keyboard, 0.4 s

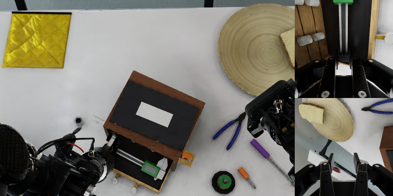R 259 904 318, -1 76 64, -76 42 -50, 42. L -87 1133 255, 22 86 45, -43 50 -75, 22. Camera 1175, 0 94 33, 100 0 0

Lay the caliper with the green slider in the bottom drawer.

L> a1 f3 x22
